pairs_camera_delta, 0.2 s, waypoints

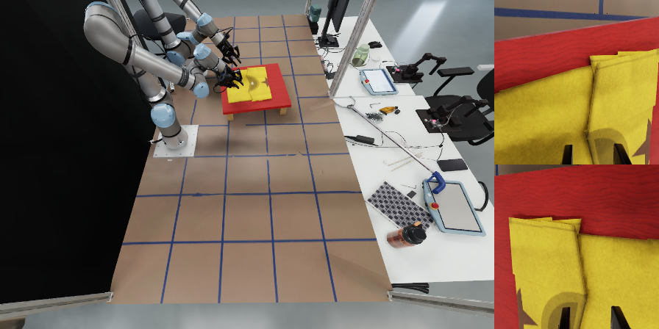R -44 -484 1199, 60 25 76, -78 38 50, 33. L -62 -678 1312, 62 48 61, 78 -33 -53, 33. Camera 985, -3 -50 -87

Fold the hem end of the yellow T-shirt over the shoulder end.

R: position x=-48 y=+5 z=-6 rotation rx=-4.6 ry=-15.0 rz=+10.3 grip=-1 | L: position x=-50 y=-1 z=-2 rotation rx=+2.5 ry=-18.1 rz=+6.5 grip=-1
